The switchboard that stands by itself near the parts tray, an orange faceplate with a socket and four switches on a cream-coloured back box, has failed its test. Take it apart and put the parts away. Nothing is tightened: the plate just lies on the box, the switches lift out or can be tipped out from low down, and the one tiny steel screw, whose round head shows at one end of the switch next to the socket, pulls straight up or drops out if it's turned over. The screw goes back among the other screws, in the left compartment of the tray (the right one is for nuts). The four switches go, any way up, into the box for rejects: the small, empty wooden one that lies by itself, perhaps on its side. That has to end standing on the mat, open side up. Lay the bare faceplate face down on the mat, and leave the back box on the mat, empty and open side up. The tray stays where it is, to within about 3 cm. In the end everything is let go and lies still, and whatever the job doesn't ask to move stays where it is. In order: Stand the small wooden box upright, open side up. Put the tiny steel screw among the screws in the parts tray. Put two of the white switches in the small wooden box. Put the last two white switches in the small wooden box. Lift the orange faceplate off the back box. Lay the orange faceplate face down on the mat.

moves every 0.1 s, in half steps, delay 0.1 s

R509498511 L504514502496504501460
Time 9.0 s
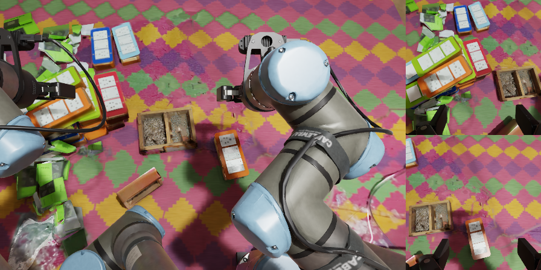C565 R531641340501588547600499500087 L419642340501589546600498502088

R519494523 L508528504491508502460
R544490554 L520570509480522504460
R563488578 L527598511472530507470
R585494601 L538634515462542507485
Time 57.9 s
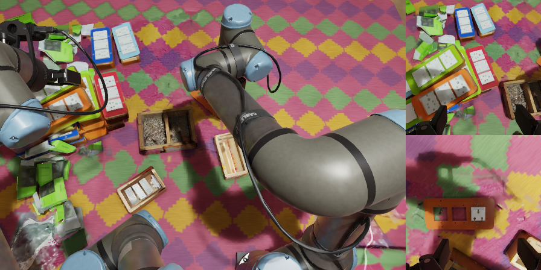C565 R525712393500600500571500429087 L414654357501589546600498503087

R498496501
hold
hold
hold
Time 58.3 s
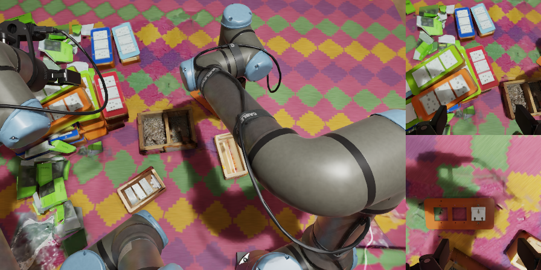C565 R525711393500600500570500429087 L414654357501589546600498503087

hold
hold
hold
hold
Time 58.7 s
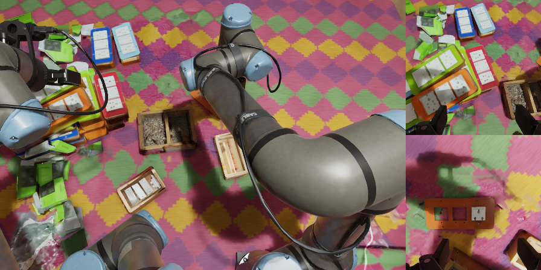C565 R525711393500600500570500429087 L414654357501589546600498503087

hold
hold
hold
hold
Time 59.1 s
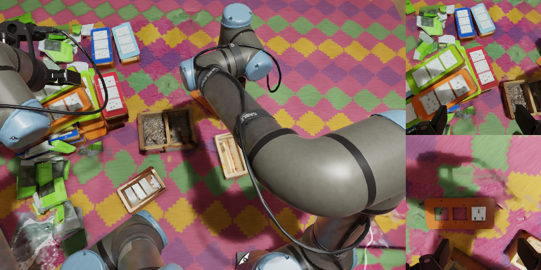C565 R525711393500600500571500429087 L414654357501589546600498503087

done
